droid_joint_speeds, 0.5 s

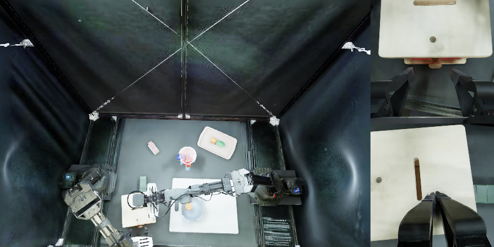R joints 9 39 -27 -2 36 2, -110 192 123, -10 65 -75, 99 15 0, 0. L joints -50 23 3 12 85 26, -236 204 77, 41 9 -91, 18 -98 -2, 58. Camera -190 -12 1241, 42 0 -91, 3 -100 1

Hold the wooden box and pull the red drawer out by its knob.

[0.00, 0.00, 0.00, 0.00, 0.00, 0.00, 1.00, 0.03, 0.05, 0.09, 0.01, -0.12, -0.01, 0.08]
